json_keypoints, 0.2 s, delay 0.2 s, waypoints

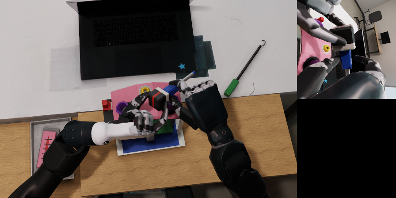R 467 -55 292, 60 71 -37, 55 -3 84, 27, tips 10 92 162, 10 143 178, -5 100 117, -19 108 113, -38 117 111. L 442 -20 304, 78 -54 31, -61 -77 18, 36, tips 10 100 159, 11 159 162, 26 112 111, 34 109 111, 57 108 108. Camera 117 6 1117, 37 -1 -93, -3 -100 0
{"right": {"points": [395.0, -140.2, 336.2, 454.2, -54.4, 272.3, 479.9, -55.7, 311.5], "thumb": [10.3, 92.5, 161.8], "index": [10.4, 142.9, 177.7], "middle": [-4.9, 100.5, 117.3], "ring": [-19.4, 108.3, 113.0], "little": [-38.3, 117.3, 110.6]}, "left": {"points": [347.7, 44.2, 266.9, 424.8, -42.0, 309.3, 458.6, 1.2, 299.1], "thumb": [10.1, 99.5, 158.6], "index": [11.1, 158.9, 161.9], "middle": [25.8, 112.2, 110.9], "ring": [34.2, 108.8, 110.7], "little": [57.4, 107.8, 107.6]}}

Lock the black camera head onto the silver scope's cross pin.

{"right": {"points": [394.2, -143.3, 335.9, 452.5, -57.9, 269.2, 481.7, -59.7, 314.0], "thumb": [10.2, 93.4, 161.4]}, "left": {"points": [348.1, 45.2, 266.1, 435.5, -27.6, 305.7, 447.7, -12.1, 302.1], "thumb": [10.1, 99.4, 158.6], "index": [11.1, 158.8, 161.9]}}
